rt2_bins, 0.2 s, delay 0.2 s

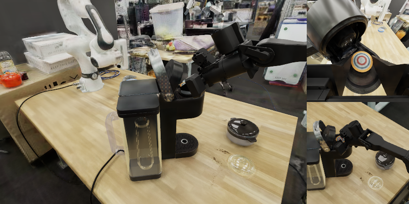R 600 178 294, 81 22 -55, 26 -96 0, 47. Camera 255 582 536, 69 -51 -50, -62 -79 -5

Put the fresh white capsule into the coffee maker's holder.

0 128 128 125 128 128 128 131
